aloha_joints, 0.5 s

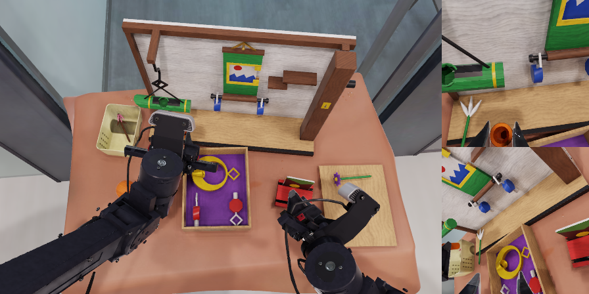R joints 52 56 29 -6 35 73, 264 -134 199, 85 18 -49, -26 -68 -69, 28. L joints -37 99 49 24 -23 -8, 415 69 155, 86 -19 -47, -23 -97 -3, 16. Camera 126 -3 813, 37 0 -93, -3 -100 -1
[-0.644, 1.730, 0.850, 0.411, -0.393, -0.144, 0.19, 0.914, 0.976, 0.503, -0.103, 0.612, 1.275, 0.33]

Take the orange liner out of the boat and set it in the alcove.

[-0.661, 1.937, 1.046, 0.312, -0.331, -0.165, 0.00, 0.914, 0.976, 0.503, -0.103, 0.612, 1.275, 0.35]
